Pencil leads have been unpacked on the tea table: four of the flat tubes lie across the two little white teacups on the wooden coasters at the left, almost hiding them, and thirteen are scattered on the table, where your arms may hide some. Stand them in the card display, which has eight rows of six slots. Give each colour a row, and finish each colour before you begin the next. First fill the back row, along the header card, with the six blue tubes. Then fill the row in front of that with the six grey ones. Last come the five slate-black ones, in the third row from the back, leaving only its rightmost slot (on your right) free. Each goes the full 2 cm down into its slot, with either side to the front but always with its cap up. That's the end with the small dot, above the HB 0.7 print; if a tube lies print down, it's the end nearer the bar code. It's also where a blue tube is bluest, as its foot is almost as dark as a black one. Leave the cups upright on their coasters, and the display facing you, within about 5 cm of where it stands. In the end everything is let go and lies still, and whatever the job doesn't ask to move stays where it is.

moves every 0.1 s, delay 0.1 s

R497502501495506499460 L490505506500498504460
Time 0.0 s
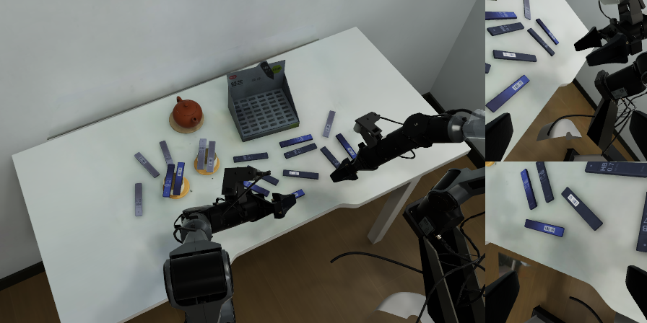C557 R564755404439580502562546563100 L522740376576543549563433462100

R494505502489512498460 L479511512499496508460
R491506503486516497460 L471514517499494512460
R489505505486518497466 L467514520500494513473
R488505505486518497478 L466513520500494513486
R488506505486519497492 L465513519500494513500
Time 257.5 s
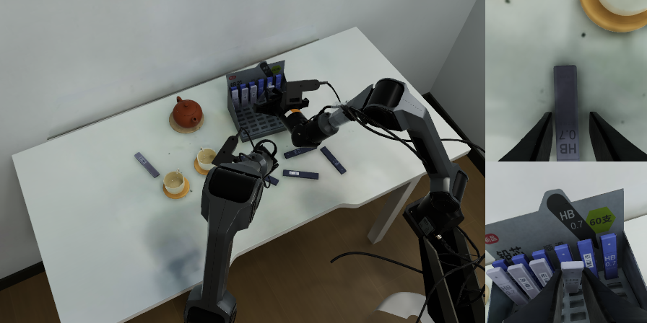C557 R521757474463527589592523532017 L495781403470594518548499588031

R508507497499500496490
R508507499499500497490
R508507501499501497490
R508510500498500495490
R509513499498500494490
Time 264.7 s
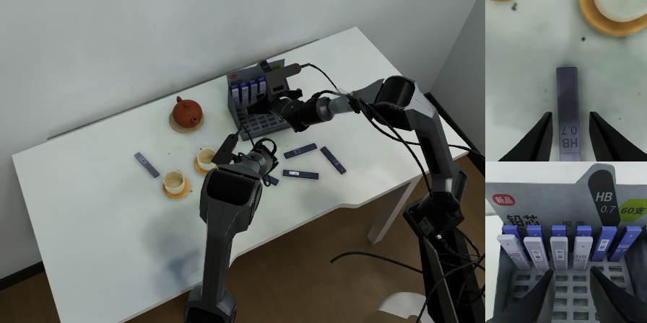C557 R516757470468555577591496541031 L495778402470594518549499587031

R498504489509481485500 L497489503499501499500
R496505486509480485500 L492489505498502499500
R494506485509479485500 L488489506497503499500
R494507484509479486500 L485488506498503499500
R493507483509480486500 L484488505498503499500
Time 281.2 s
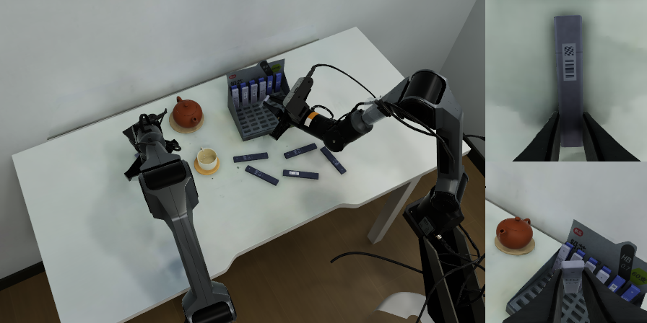C557 R518743454429521567558466574017 L439781420489598514575499566017

R519506521487518512490
R519505521488517513490
R518505520488517513490
R517505520488517513490
R516506519488517513490
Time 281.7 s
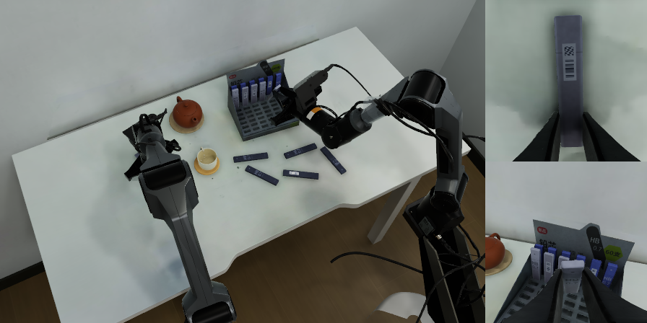C557 R525742462442521579579491561017 L439781420489598514575499566017

R515507518488517513490
R513510515488516514490
R511512513488516514490
R505516513490512510490
R500519514492509507490
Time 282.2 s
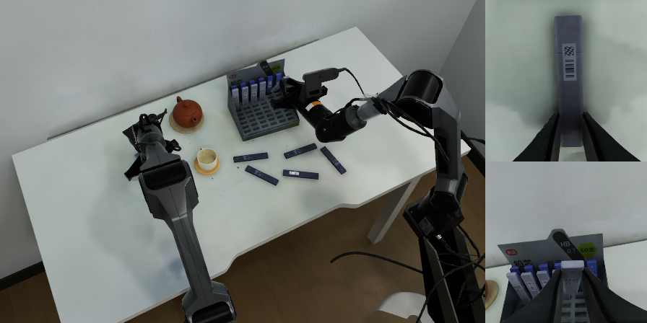C557 R530741469457522588590517540017 L439781420489598514575499566017

R495523514495505503490
R494525513496502500490
R496522510497501498490
R497521507498500497490
R496519505498499497490
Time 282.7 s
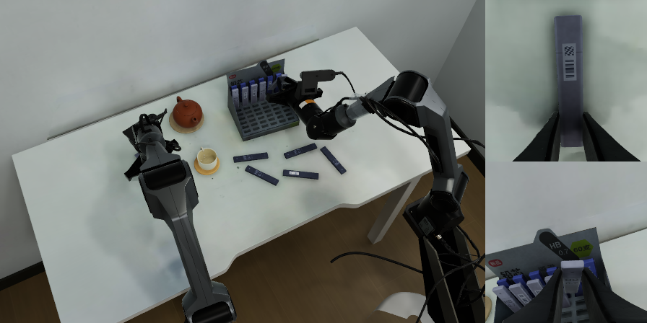C557 R529746475462523590591524532017 L439781420489598514575499566017

R496519504498498497490
R497517503499498498490
R497517501499499498490
R497518501499499497490
R498516502
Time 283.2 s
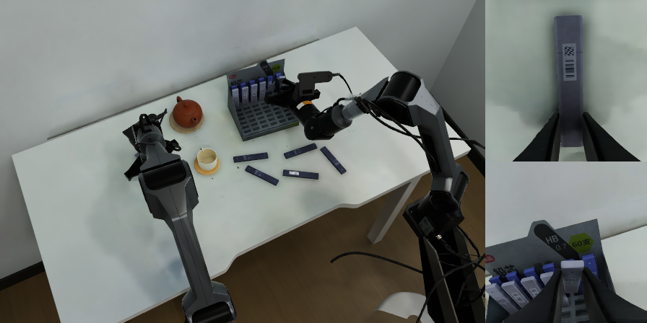C557 R528750477462524589591524533017 L439781420489598514575499566017

R499514502
R500511501
R500509500
R500507500
R500507500
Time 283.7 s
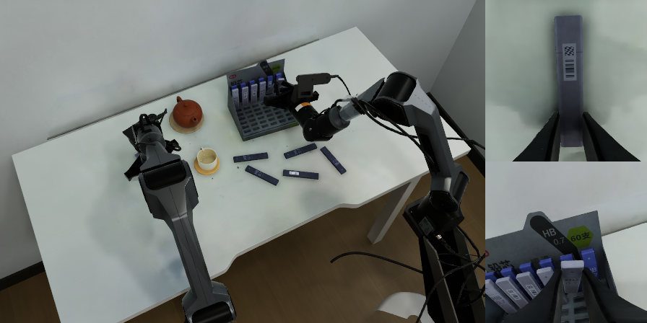C557 R527753477462524589591524533017 L439781420489598514575499566017

R500507500
R500507499
R500505499
R500503499
hold
hold
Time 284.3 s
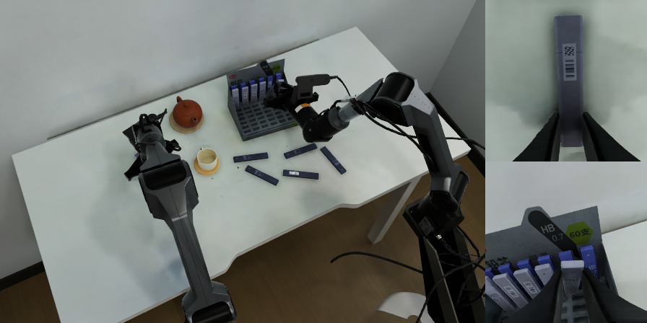C557 R527754477462525589592523533017 L439781420489598514575499566017

hold
hold
R500506501
R499512502499500499490
R499512502
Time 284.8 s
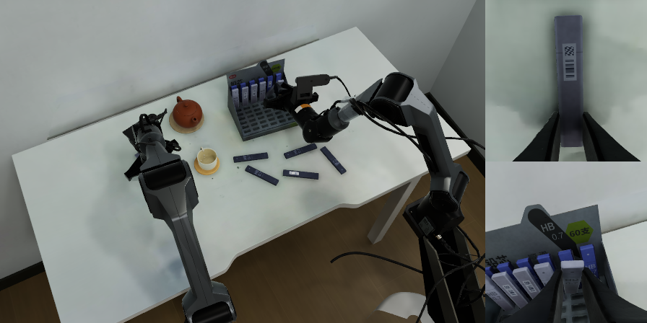C557 R527755477462525589592521533017 L439781420489598514575499566017

R500509501498500499490
R500505500
R501506499
R501505497
R501505496
R502505495
R503504495498500499490
R505505494497500499490
R505505492497499498490
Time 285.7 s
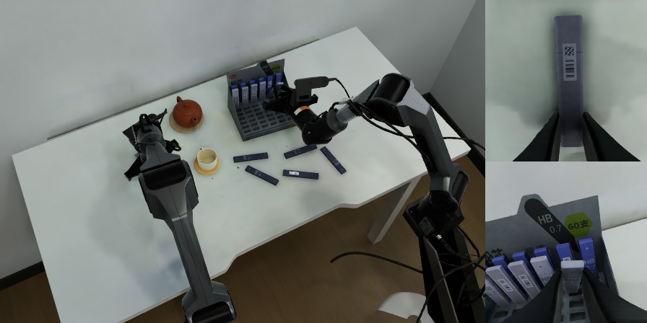C557 R527757477462526589592520534017 L439781420489598514575499566017

R507505494497500498490
R508504496497500499490
R508504498497501499490
R508504500497501499490
R507507499496501498490
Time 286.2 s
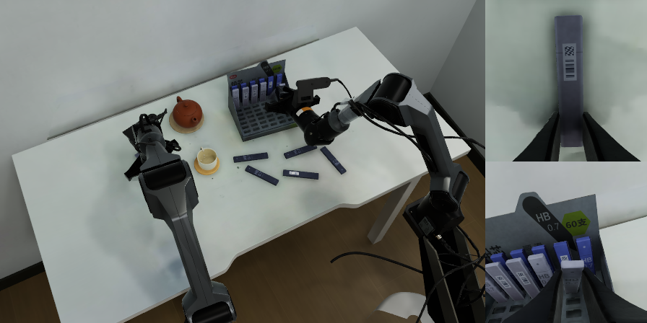C557 R529758476462526589592519534017 L439781420489598514575499566017

R509511498495501496490
R506510498494500494490
R504509499492500493490
R503508500491500493490
R502508500491499493490
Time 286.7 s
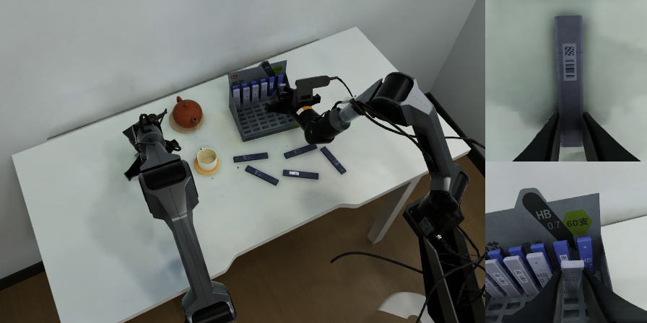C557 R529758476463530588593515534017 L439781420489598514575499566017

R501508500491499494490
R501508500491499494490
R501505502492499496490
R501501503493500497490
R502502502495500498490
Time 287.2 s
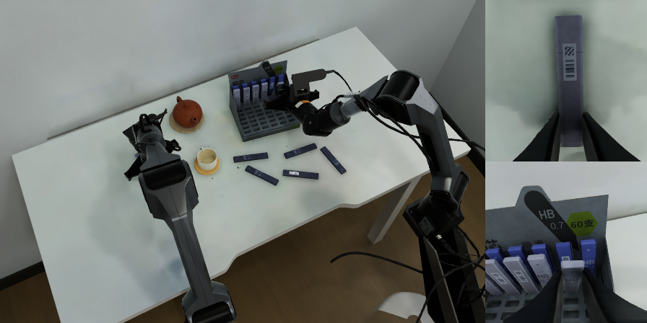C557 R528758477464538585593511535017 L439781420489598514575499566017

R502503501496500499490
R503503500497500500490
R503503500497501500490
R503502500497501500490
R503502500497501500490
R503502500497500500490
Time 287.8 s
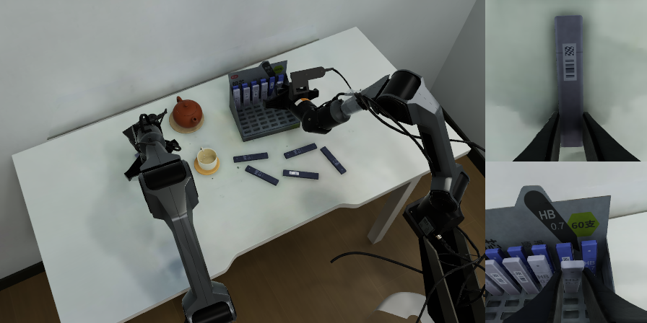C557 R528758478464540584593511535017 L439781420489598514575499566017

R502502499
R501502499
hold
R501502499
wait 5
R495504501497501496490 L500491500
R491506503494502492490 L500482500
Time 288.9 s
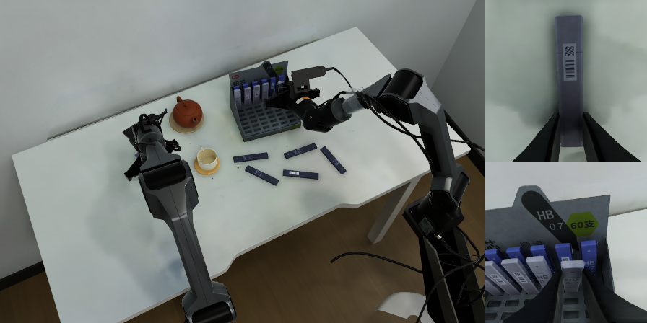C557 R528758478464542584593512534017 L439781420489598514575499566017

R487507504492501490490 L505469500501504501490
R485507504493498490490 L509457501503508502490
R486505504495497492490 L510457503504510503490
R486503503497497495490 L522464500503513502490
R485501502498497497490 L533472495501515501490
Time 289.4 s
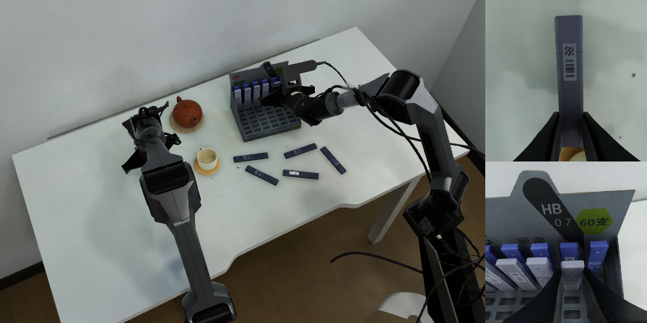C557 R526761479471554579594503533017 L441770419489598514579500561017

R484500501499496498490 L539477491500516501490
R485499501500497499490 L542484486500515500490
R487500501 L542491482500513500490
R489500500 L542495479499512499490
R491500500 L530496488501509500490
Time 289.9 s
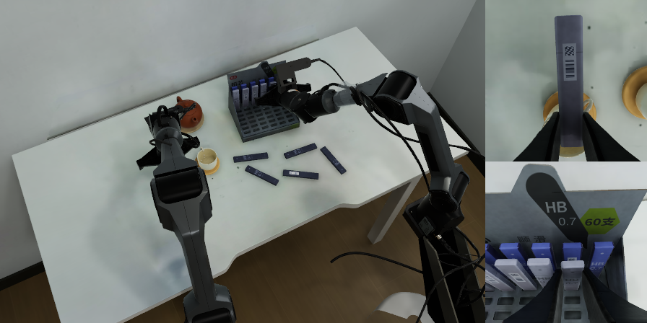C557 R524761480471556577594501535017 L455764412491599513589502545017

R491500500 L530495489502509500490
R491501500 L532494486503509499490
R492501500 L538494482502510499490
R493501499 L529495488502508499490
R495501498500499501514 L530495487502508499490
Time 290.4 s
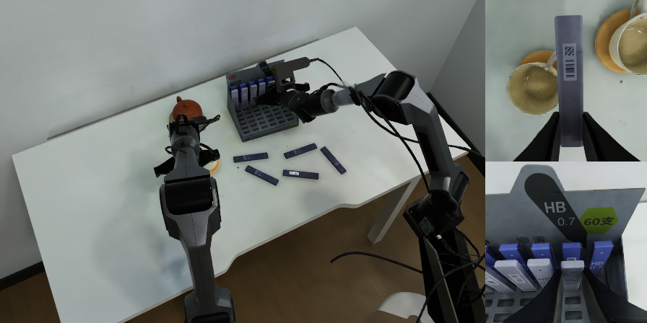C557 R523761481471556578594501535017 L467763404493599512594503533017

R497501497500500500509 L532495484502509499490
R498501498500500500505 L538495480502511499490
R500497501 L529495487503508499490
R502495503 L529500487503509499490
R503495503501502500500 L532505486502511499490
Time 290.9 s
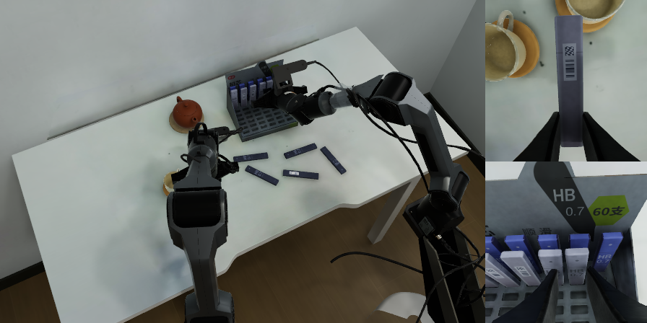C557 R521763479470557577593502536026 L479762397495599511597502522017

R503495503 L538508483501513498490
R504493499 L539515487501515498490
R505492494 L539520491502516498490
R506491491 L536522495502515498490
R508489484 L539518494502517498490
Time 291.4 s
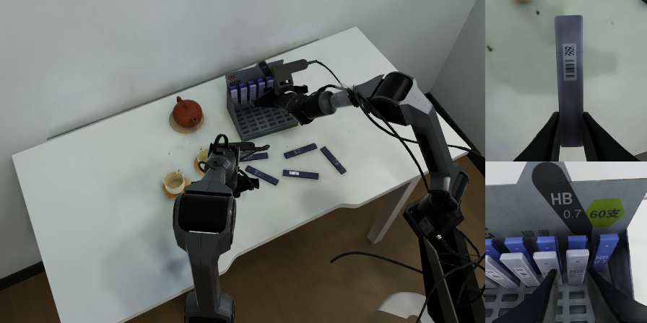C557 R522762479471556577594501535026 L492767390498599511600501504017

R510487480 L542512492503518498490
R509488482500502501500 L537506493503516498490
R510478485502502504500 L538505493503516498490
R511467488503502506500 L539506492503517498490
R511466491503502506500 L536507492503516498490
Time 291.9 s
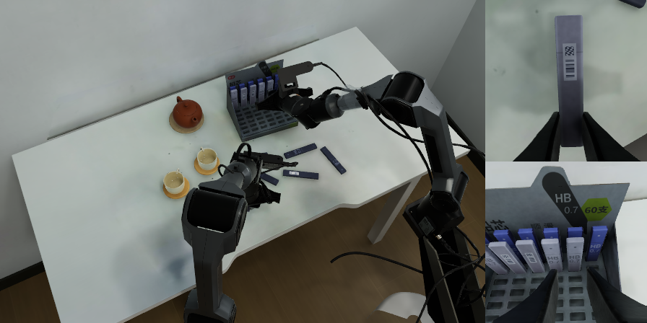C557 R524756473470555578594502534026 L506771387502599512598500481017

R510462494504501506500 L535508491503517498490
R511460494504501506500 L534508491504517498490
R510465495503501506500 L530507492504516499490
R511463495504501506500 L522510494503513499490
R512462494504501506500 L515513497503510499490
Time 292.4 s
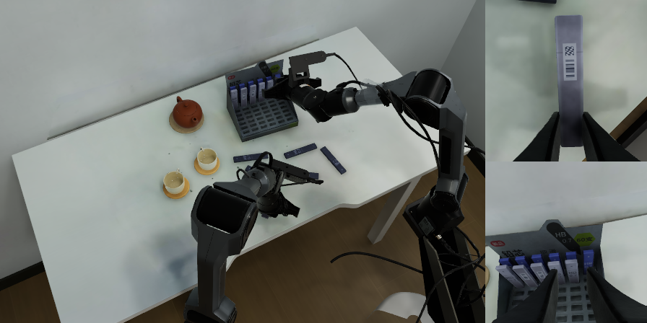C557 R527740471466548581594510534026 L518774384506599514591500459017

R512466494503501506500 L510514498502508499490
R512464494504500506500 L508514499502505499490
R513463493504500506500 L506514500502502499490
R512467494504500505500 L505512500
R512465494504500506500 L504508500
